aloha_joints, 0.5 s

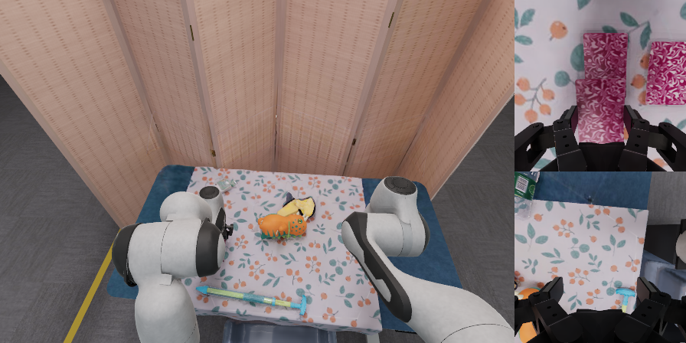R joints 0 -40 0 -153 0 113 46, 331 -254 301, -2 0 -100, -100 3 2, 85. L joints -3 18 4 -137 1 155 130, 503 260 46, 0 3 -100, -7 100 3, 52. Camera -67 51 1134, 66 4 -75, 3 -100 -2
[-0.053, 0.319, 0.063, -2.387, 0.023, 2.709, 2.275, 0.62, -0.007, -0.695, -0.003, -2.673, -0.001, 1.965, 0.800, 1.00]

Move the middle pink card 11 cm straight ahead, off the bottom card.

[-0.020, 0.505, 0.030, -2.161, -0.022, 2.659, 2.317, 0.53, -0.007, -0.695, -0.003, -2.673, -0.001, 1.965, 0.800, 1.00]
